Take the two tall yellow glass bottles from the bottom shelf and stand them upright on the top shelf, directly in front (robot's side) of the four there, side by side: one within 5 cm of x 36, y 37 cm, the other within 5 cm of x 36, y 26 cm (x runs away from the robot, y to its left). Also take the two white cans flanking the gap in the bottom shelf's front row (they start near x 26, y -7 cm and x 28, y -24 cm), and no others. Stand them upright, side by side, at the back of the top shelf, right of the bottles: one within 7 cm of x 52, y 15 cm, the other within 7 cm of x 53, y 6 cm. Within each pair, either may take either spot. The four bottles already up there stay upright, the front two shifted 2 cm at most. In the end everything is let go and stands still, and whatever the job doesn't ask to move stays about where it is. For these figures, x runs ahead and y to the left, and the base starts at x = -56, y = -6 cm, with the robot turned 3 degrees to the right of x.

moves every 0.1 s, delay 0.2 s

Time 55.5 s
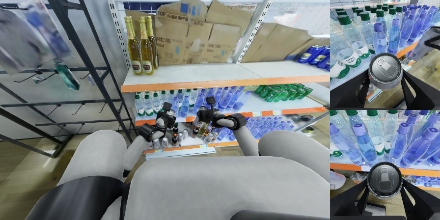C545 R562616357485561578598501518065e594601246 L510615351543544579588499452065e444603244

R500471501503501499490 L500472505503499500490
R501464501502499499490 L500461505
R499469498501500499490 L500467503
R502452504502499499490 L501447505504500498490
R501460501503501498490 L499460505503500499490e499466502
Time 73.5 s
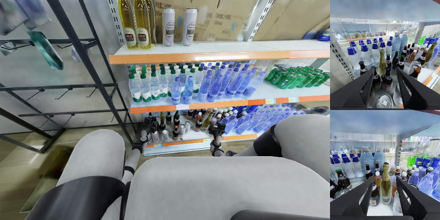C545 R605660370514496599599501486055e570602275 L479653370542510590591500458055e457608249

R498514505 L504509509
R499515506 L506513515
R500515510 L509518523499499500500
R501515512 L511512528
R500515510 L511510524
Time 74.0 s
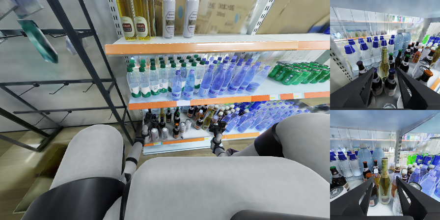C545 R606657374516496599599500484055e570601277 L480651380541511591591500459055e459607258

R499511506 L506510513
R499508505 L505509509
R500506505 L505508510
R500506506 L506505512
R500506505 L504504510
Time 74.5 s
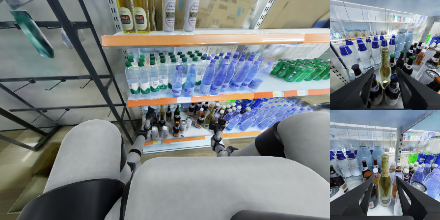C545 R607654378515495599599501485055e571599279 L483647390541510591591500459055e462605267

R500505504 L503506508
R499504503 L502507507
R499504503 L503504507
R499504504 L504500508
R499505503 L503501506
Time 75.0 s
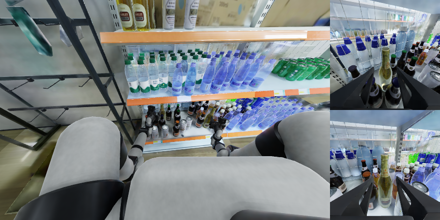C545 R607653379515495599599501485055e571599280 L485647395541511591591500459055e464603272

R499503502 L502502502
R498503502 L502503500
R498502502 L501502499
R498501501 L502501499
R499501501 L502502499
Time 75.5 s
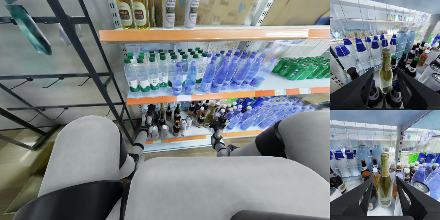C545 R607653380515495599599501485055e571598280 L485645397540511591591500459055e464602274

R499502500
R499502500 L500502499
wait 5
L500502500
L500502500
L500502500
hold
L500502500
hold
R503502515 L504503509
R505502530 L508505517
R505499526 L508504515
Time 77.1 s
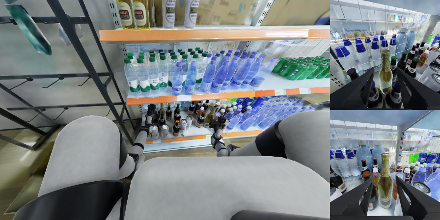C545 R607653381515496599599501485055e571598281 L485644397541510591591500459055e464602274

R506502525 L509505516
R506506527498501500500 L508507518
R506507520500501499500 L505507513
R505501516503501499500 L505504510
R505506517 L504505511
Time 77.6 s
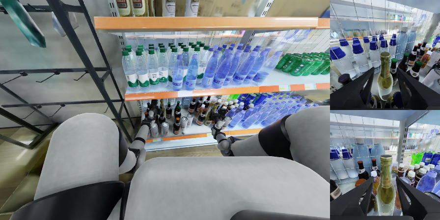C545 R609643394515497599599501485055e572593287 L490636404541511590591500458055e465600278

R505505520 L503510512
R505502520 L505505512
R504502512 L503501509
R503500503502501499500 L502502509
R502495499503501499500 L503502510
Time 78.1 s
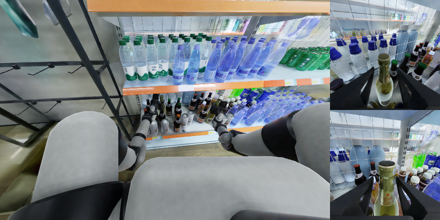C545 R610632403515495599599501485055e573588291 L492628409541511590591501458055e465597281

R502493499503500499500 L504498512
R502493499503500499500 L501496511
R501496497502501500500e496515489 L501497509
R501498497502501500500e496515489 L502499508
R499501496502500501500e498507495 L503499508
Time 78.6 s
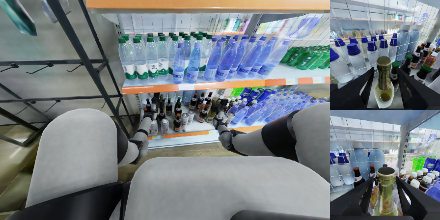C545 R611628404515491598599499485055e573588291 L494627413541511591591500459055e468595285

R499502497 L503498507
R500496500502500500460 L502496505501500500460
R498500500501500501460 L500498503501500500460
R498503499500500501460 L499499501500500500460
R500500500501500500472 L499499501500500500471
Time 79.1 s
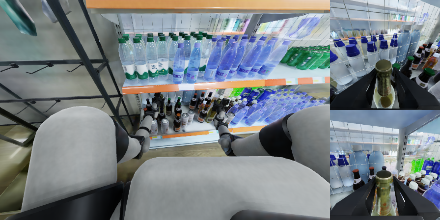C545 R612626403515489598599499484041e572592288 L495628415540511591591500459041e470593289

R500501500501500500472 L499500501500500500471
R500502499500500501472 L499499501501500500471
hold
hold
R499502500
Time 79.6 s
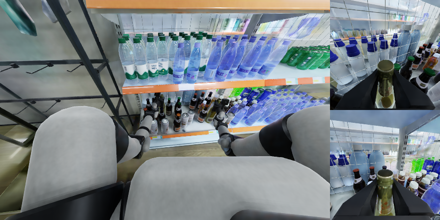C545 R611627403515489598599499484029e572592288 L495627415540511591591500460030e470592289

R499503500
R499502500
R500502500
hold
R500494501e497509493 L500494500
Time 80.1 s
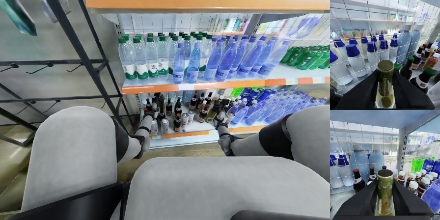C545 R611626403515489598599500484029e572593287 L495627415540511591591500459030e470593288

R500488500e495515485 L500488500
R499482499 L501483500
R500479499 L502479502
R501474500503501497490 L506477503505502503490
R501470500504500495490 L509477503508504505490
R500463500504499494490 L512477501510505508490
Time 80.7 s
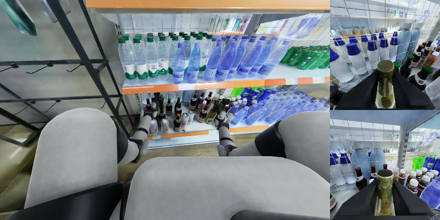C545 R610626401514494599599501486029e570599280 L494627414540514590591500459030e468595286

R499459499504498494490 L514474501512506510490
R498456498505498493490 L516472499513507512490
R497455497506498493490 L515469499514506512490
R494456498506497494490 L516468498514506512490
R494456498506496495490 L517468496514507512490
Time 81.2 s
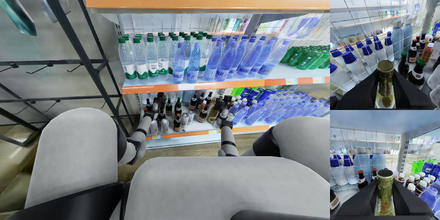C545 R609617399512493599599496488029e569604272 L500626410548513587584521450030e465595285

R494455498506497494490 L519468492514507512490
R494455497507498495490 L520467490514507512490
R492457496506497496490 L523466486514507511490
R491460494505497496490 L524471482513507511490
R492465490504498497490 L523473478512506509490
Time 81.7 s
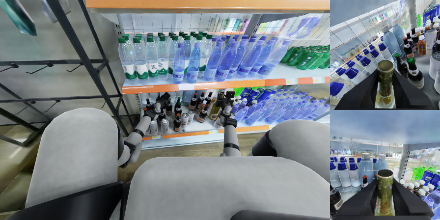C545 R606606397507490599599492493029e569606267 L507620405556513582570545445030e460595282

R492469487502499499490 L522473477512506508490
R493473489 L517474483510504505490
R492476488503499500490 L516472483508504502490
R493477485503500500490 L519469479507505501490
R493477484504500500490 L521469478507506500490
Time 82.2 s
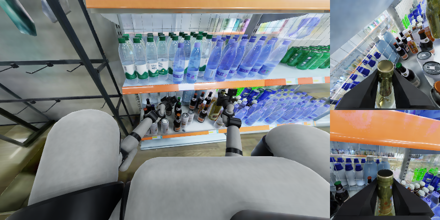C545 R601598391503492600600492496029e568609260 L519614392564513576553565445030e452595277

R493478483504500500490 L519469477504506497490
R493479482504500499490 L516469475502506495490
R494479483504501499490 L516470475500506495490
R493477482504501500490 L514469473498505493490
R493473481505501500490 L509466472496505491490
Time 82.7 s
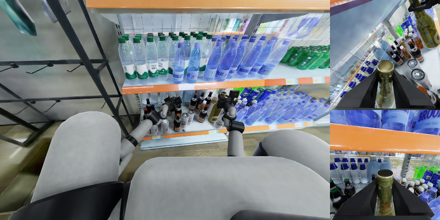C545 R597597382502494600600494498029e566611252 L527605380571510569548565441030e447595272

R494471483506502500490e501502486 L507467474496504491490e485495492
R494469485505502500490e502501489 L500467476494502492490e482493491
R492467485504501499490 L493464477493500492490
R494467488505502499490 L492464482495500493490
R494465489505502499490 L490464484494499492490
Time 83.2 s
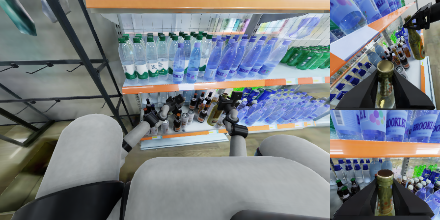C545 R594592373503494600600497497029e564612244 L529596367576511563551550430030e440594266

R493464488504502500490 L486463483490498490490
R493460487505502500490 L485461482489497489490e481489492
R493459488505502500490e581478484 L485462484490497488490e481487495
R493461488505502499490e640443483 L482464487491496489490
R490461488503500497490e628427487 L481463489491495488490
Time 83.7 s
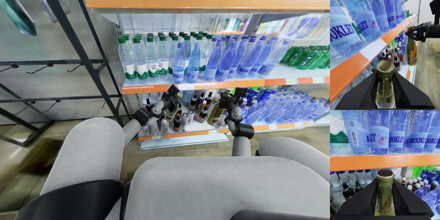C545 R590582368506493600600501494029e567610240 L522583358576514563559526424030e431589260

R489456490505498496490e589427494 L485461490492498491490
R488463492502500497490e540444497 L493467494498499495490
R488461495504499497490 L494460495499499495490e489447500
R493466494502502499490 L497469497499499495490e494456499
R488451497507497498490 L499460497499500498490
